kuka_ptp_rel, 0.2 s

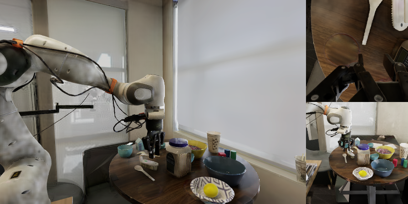R joints 1 -20 -1 -133 -1 113 67, 443 -1 117, 0 1 -100, 90 43 0, 40. Camera 154 -576 390, 44 90 -6, 90 -44 0

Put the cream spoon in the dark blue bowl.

PTP_REL {A1 0.22, A2 0.74, A3 1.56, A4 -2.28, A5 0.52, A6 2.74, A7 4.76}
GRIP(40.0)
